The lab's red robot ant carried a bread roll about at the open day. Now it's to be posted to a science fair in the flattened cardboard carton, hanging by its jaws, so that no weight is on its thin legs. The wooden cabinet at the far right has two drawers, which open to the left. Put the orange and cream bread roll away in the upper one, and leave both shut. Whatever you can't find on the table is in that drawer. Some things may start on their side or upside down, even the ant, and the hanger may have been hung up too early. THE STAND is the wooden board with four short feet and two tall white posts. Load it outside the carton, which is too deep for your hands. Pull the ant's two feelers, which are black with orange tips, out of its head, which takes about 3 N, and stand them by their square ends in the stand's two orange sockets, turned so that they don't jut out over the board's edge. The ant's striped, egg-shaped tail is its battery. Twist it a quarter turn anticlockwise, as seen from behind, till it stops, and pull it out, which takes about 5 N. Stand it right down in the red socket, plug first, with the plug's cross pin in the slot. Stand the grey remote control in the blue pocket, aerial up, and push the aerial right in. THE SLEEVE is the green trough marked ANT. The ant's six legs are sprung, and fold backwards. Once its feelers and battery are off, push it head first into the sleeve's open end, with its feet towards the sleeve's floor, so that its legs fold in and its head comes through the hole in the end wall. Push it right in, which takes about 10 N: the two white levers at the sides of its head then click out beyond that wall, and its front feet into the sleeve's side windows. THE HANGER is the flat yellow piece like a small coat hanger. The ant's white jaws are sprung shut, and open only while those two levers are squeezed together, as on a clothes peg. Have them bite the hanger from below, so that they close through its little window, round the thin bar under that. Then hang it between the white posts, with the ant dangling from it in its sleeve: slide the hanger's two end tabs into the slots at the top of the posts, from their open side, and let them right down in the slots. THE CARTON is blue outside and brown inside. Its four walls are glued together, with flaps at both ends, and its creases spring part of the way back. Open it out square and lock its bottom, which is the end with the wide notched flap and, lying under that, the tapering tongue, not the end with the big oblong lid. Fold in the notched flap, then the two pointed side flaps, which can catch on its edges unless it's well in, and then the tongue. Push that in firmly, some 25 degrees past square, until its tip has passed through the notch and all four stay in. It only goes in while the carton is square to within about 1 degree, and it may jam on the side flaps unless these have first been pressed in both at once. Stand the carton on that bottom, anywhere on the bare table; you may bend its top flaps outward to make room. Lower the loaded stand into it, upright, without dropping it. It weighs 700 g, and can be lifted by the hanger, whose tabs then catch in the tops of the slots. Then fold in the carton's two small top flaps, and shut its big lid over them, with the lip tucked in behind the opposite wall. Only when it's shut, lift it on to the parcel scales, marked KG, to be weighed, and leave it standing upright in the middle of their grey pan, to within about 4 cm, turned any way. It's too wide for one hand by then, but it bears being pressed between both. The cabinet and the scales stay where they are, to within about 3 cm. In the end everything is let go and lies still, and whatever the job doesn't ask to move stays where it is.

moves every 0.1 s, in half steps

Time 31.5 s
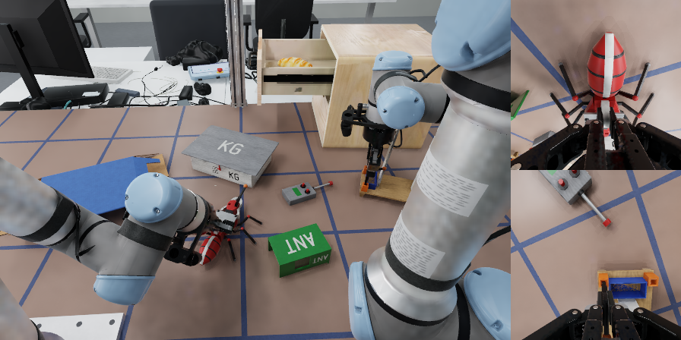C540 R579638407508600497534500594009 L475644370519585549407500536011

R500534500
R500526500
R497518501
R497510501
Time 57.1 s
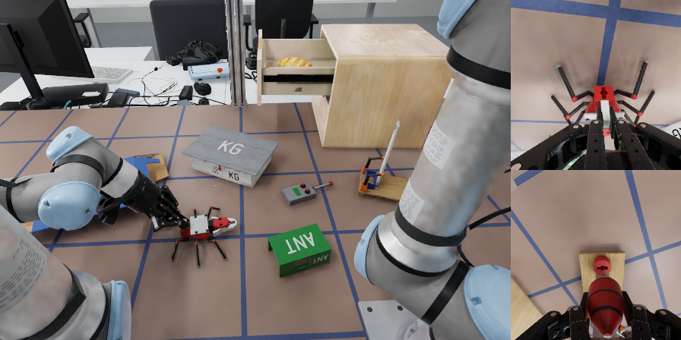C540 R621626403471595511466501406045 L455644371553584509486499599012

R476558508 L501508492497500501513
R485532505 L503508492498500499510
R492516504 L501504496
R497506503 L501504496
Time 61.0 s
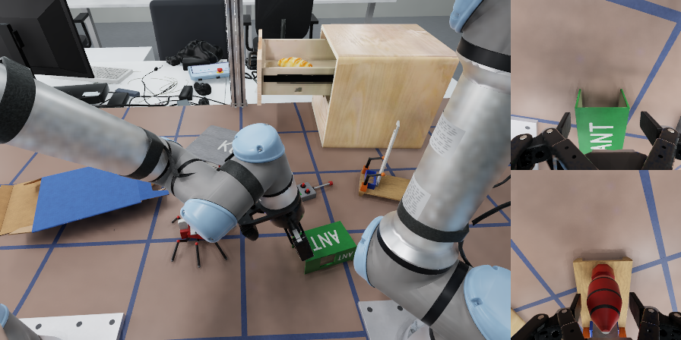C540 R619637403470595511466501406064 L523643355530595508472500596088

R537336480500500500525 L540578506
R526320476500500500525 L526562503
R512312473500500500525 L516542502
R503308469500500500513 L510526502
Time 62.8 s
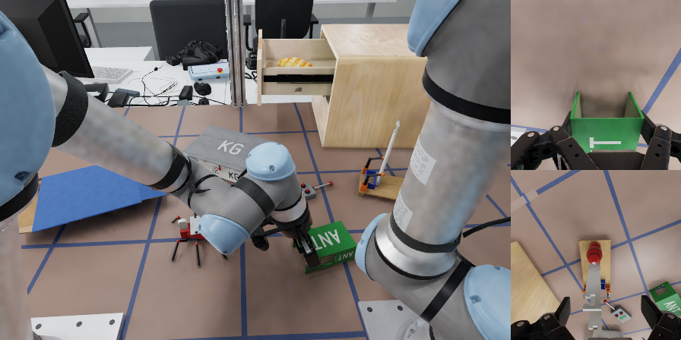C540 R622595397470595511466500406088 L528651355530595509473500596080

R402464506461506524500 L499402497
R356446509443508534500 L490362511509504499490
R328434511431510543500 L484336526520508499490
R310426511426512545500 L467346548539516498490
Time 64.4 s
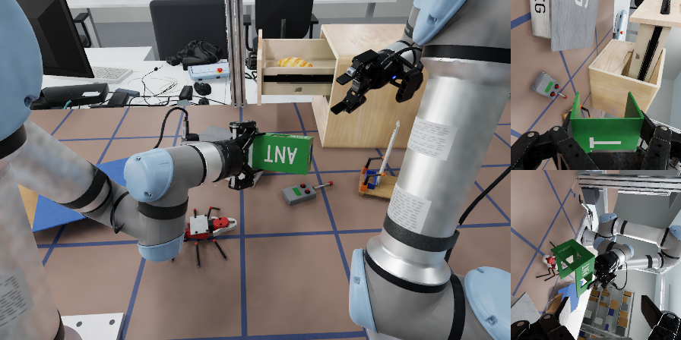C540 R540579403418520447493404475088 L502602395560535572506408540080

R350638513439510537500 L411412608609542494490
R388610510454508528500 L430434579582532496490
R423578506468506518500 L451456552558522500490
R456546503481504510500 L469478527533512502490
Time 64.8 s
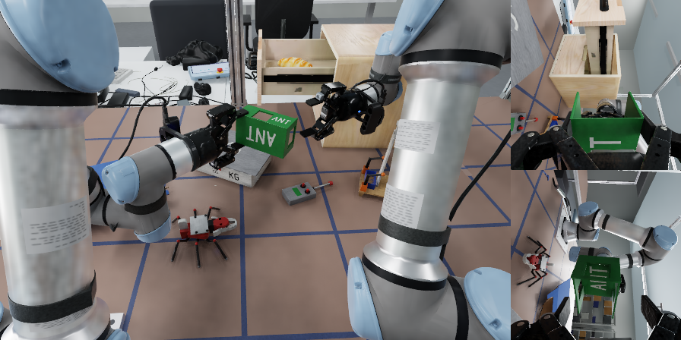C540 R525593405415498447505400494088 L494593406571507570506400503080

R478524501490502505500 L482490513516506502490
R489512500495502502500 L492494505508502501490
R496504499 L495496502
R500500500 L497498501
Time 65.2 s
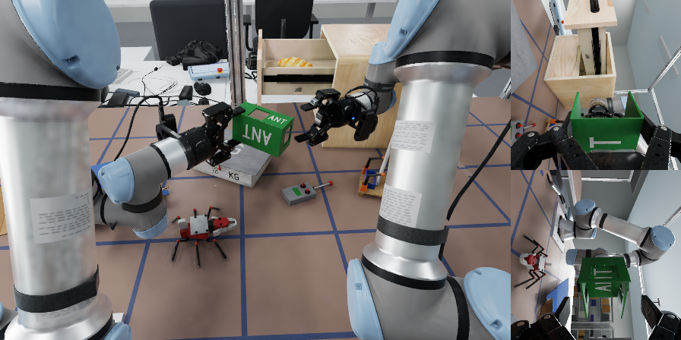C540 R523595405414495448507400498088 L492592407572503569507400498080

hold
R504496500
R504496500
R504496500
R503496499
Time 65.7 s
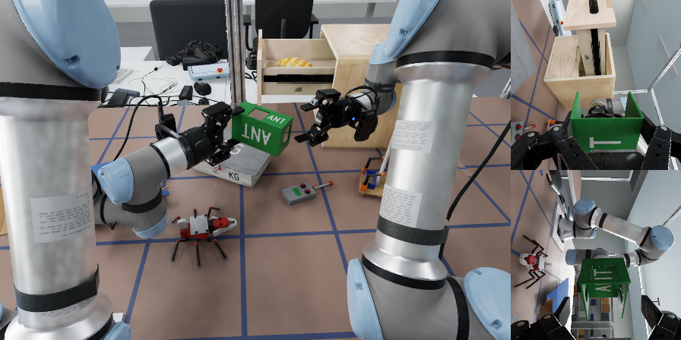C540 R523595405414495449507400498088 L492592407572503569507400497080

hold
hold
hold
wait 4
R463500473
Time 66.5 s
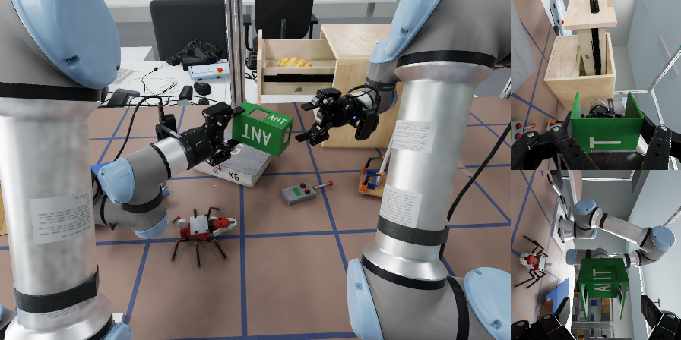C540 R523595404414496448507400498088 L492592407572503569507400498080

R424500446499498502500
R410498439
R410496439
R433496456
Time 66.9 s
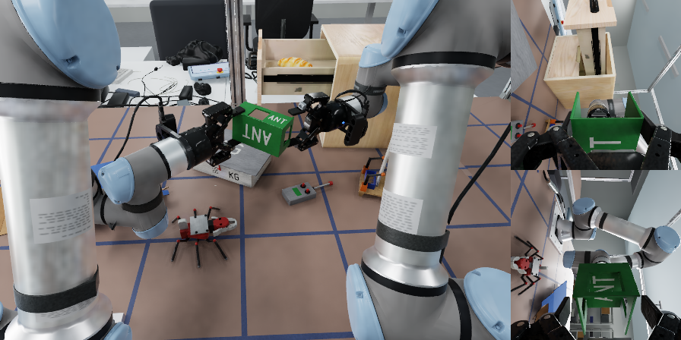C540 R514595398415495448507400498088 L492592407572503569507400498080

R457498471
R476498485
R488500491
R495500496500500500460
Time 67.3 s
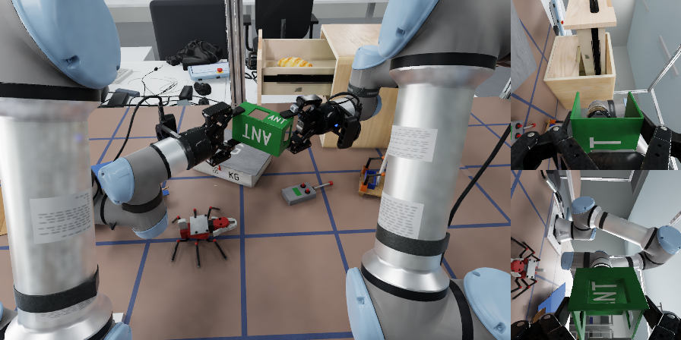C540 R510594396415495448507400498088 L492592407572503569507400498080

R498500499500500500460
R498498499500500500460
hold
R500500500500500500460
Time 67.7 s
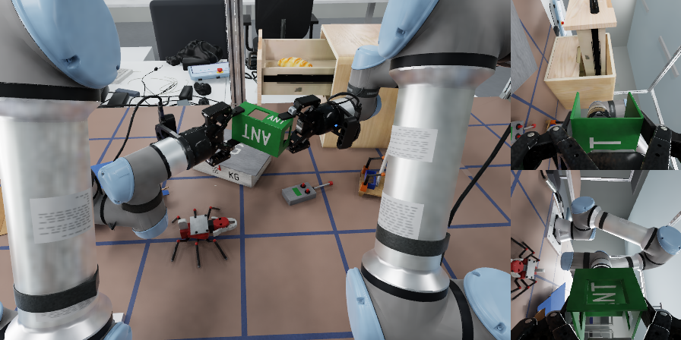C540 R510594395415495448507400498080 L492592407572503570507400498080

R500500500500500500460
R500500500500500500460 L500500500500500500514
L500500500500500500508
L500500500500500500508
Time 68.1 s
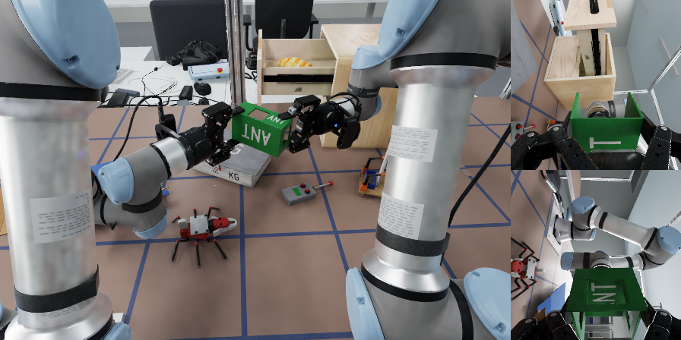C540 R510594395415495448507400498080 L492592407572503570507400498080

L500500500500500500508
L466498466500500500508
L430496431
R523518506519494494490 L407510410486494503460
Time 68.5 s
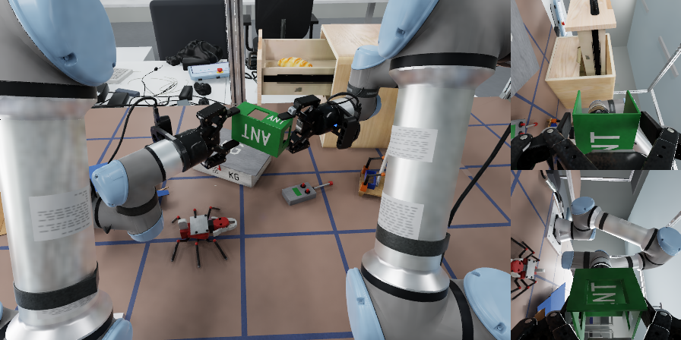C540 R510594395415495448507400498080 L488592404572504570507400498088

R545538510538490490490 L398522400474486507460
R546560502559482485490 L407544410453474512460
R541576492577476482490 L420562423436466517490
R529590479591472478490 L431578434421458522460
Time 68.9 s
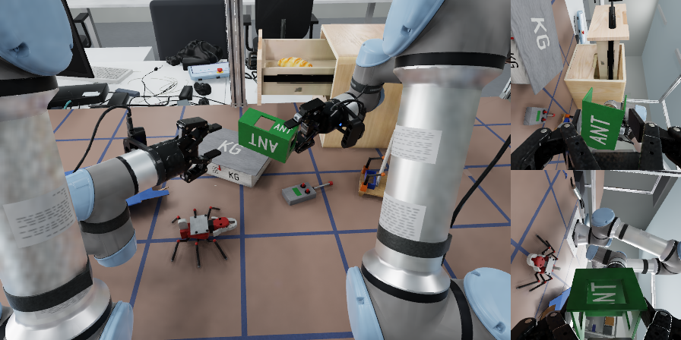C540 R514601395419511443503403477080 L477596394565518574510402515056

R519598471600468477490 L437592440414454526466
R513604464607466476490 L441600440407452527481
R511608464612464475490 L442604438404450528482
R509608463614464474490 L440606437402448530487
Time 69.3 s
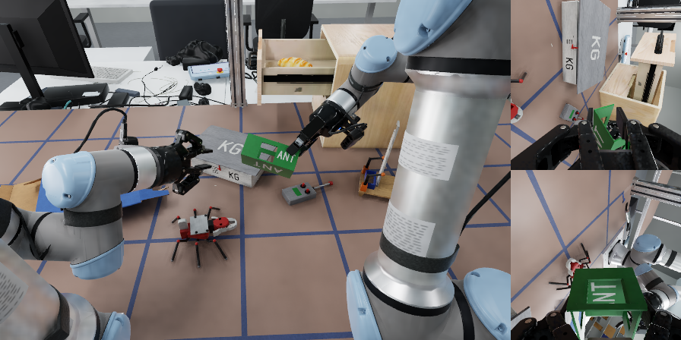C540 R516613391429544444501422438080 L470607388548550572513415551032

R509608465614464474490 L438604437398446533500
R509608465614464474490 L435604433396444532500
R509606465614464474490 L436600431396444534500
R506606466610464475490 L436598431396444534500
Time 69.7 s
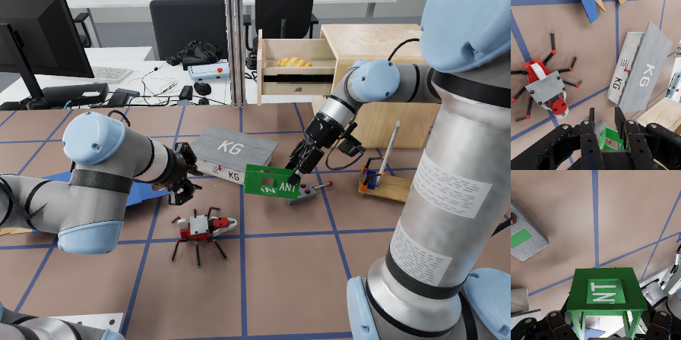C540 R517626386443573463506459409080 L463620382526581552506445583030

R504604467605466477490 L438592432398446533500
R497602473582472481490 L441590435401446532500
R491600478561480486490 L442588438402448530500
R483600483540488491490 L456566452425460523500
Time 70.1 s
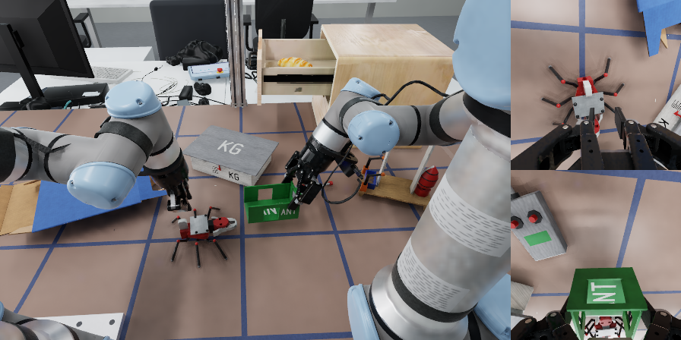C540 R517639383453587487516493401080 L456631374506598517490484598030

R477600487523494496490 L469542467449474515500
R482578491511496498490 L482522480471484510500
R487554495 L491510490485492505500
R492532497 L495504496495496502500
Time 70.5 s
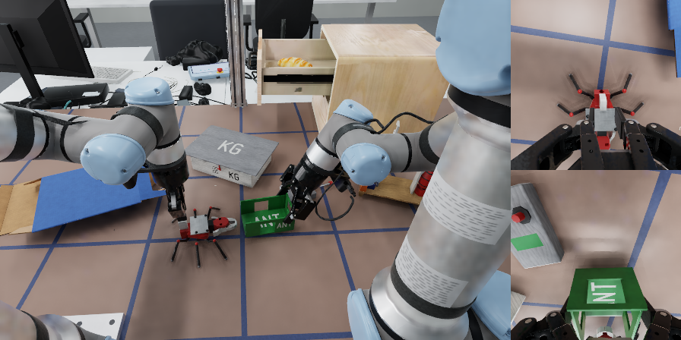C540 R515648382454589492518501402080 L453635371500600501482499598030

R496518499
R499510497
R499506497
hold
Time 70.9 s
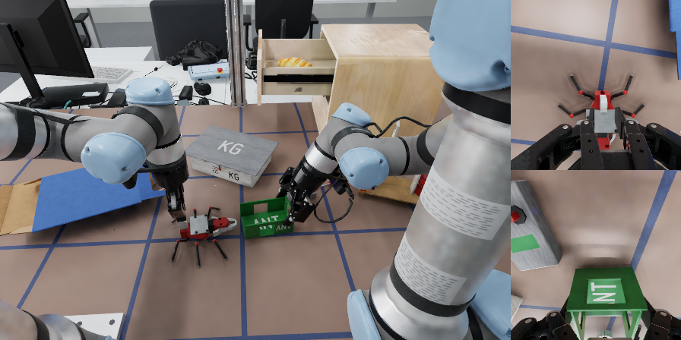C540 R514650382454589492518501402080 L453635371500600500481500598030

hold
hold
hold
hold
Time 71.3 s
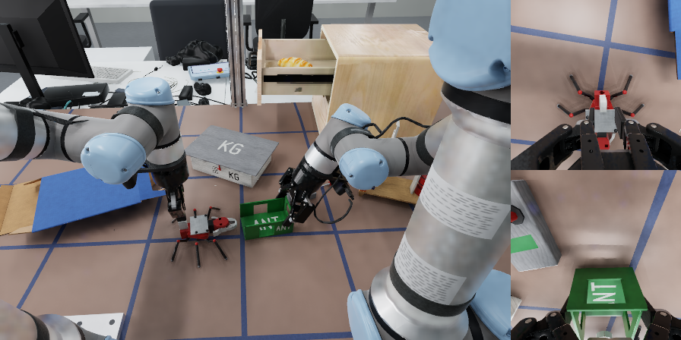C540 R514650382454589492518500402080 L453635371500600501481499598030

hold
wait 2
R502500501 L502536501497502501494
R504504501 L502572501497502501494
R504506501 L502582501497502501494
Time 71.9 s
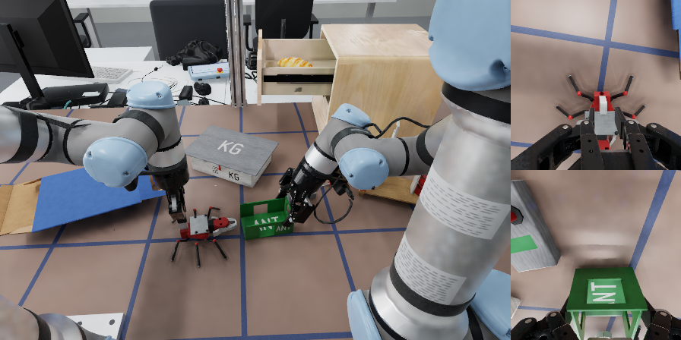C540 R514650382454589492518500402080 L453637371500600501482499598030

R506508502498502499490 L502580501
R504508501 L501558498
R504508501 L501536498
R502506501 L501520498500500500476
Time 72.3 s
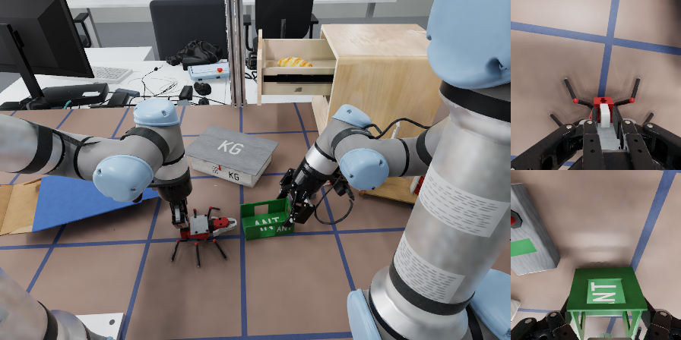C540 R515651382455589492518500402080 L453646371500600500482500598023

L501510498500500500476
L500506500500500500476
L501504498
L499504497500500500485
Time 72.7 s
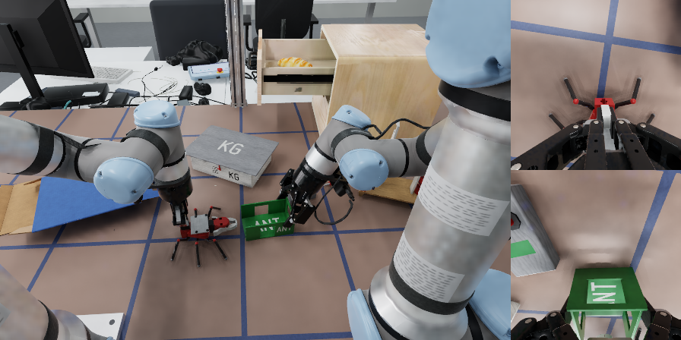C540 R515651382455589491517499402080 L453646372500600501482499598011

L500498496497500501489
L500498496497500501489
L500498496497500501489
L500498496
hold
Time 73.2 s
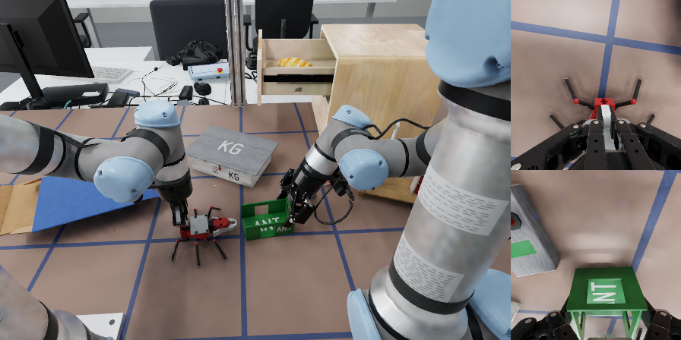C540 R515651382455589492517500402080 L453646371500600500482500598011

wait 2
L518492504501500498490
L533488510
L553488513500500496490
L568488519
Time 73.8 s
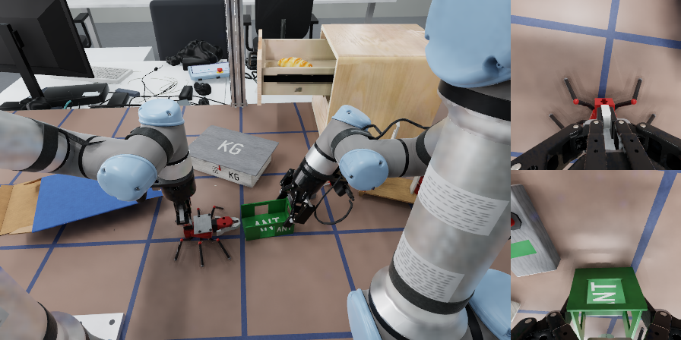C540 R515651382455589492517500402080 L456646372500600500482500598011

L577492518
L581494517
L583496518501500496490
L584498516
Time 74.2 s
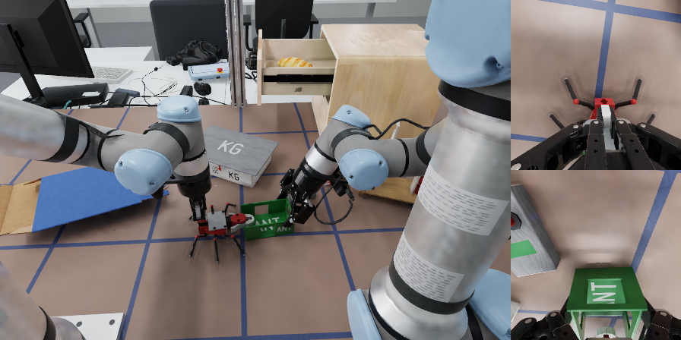C540 R515651382455589492517500402080 L466645374501600499482501598011

L581498517
L581498517
L577496516
L575496515
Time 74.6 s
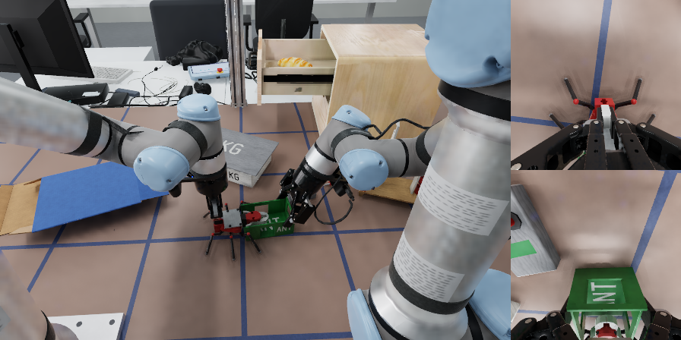C540 R515651382455589492517500402080 L475646375502600500482501598011

L575496515
L574496514
L557496513
L540496508
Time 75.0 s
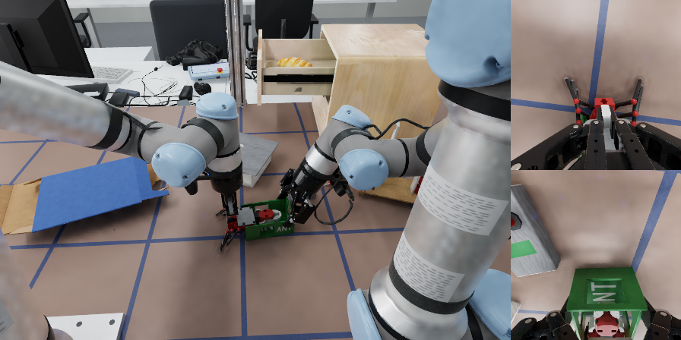C540 R515651382455589492517500402080 L483645377502600500482501598011

L523496506
L513496505
L508496503
L506498502
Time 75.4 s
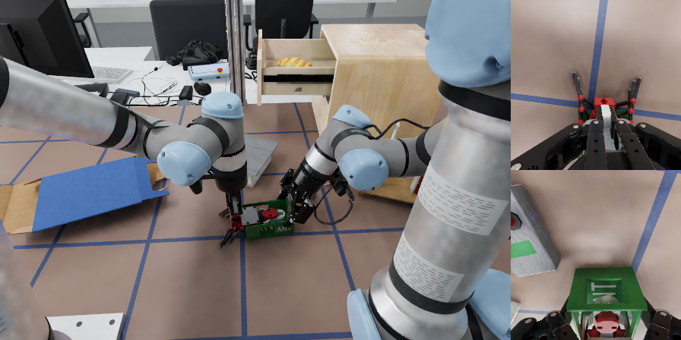C540 R515651382455589492517500402080 L485645377502600500482501598011

L504498501
hold
hold
hold
